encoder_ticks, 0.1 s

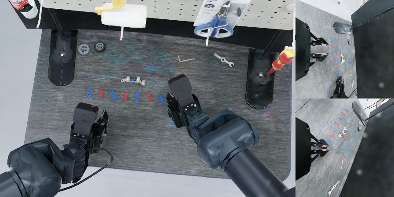R joints -45 -14 75 -53 -62 25 -11, 571 -32 27, 57 31 -76, 49 -87 1, 9. L joints -36 48 -75 -98 81 14 41, 487 173 85, 69 -11 -71, -16 -99 0, 26. Camera 258 17 1245, 24 2 -97, 9 -100 0
1531,1889,2900,1447,1344,2331,1921,9,1637,2591,1191,935,2968,2206,2520,26

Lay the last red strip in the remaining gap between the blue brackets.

1534,1898,2904,1467,1349,2322,1931,5,1637,2591,1191,935,2968,2206,2520,26
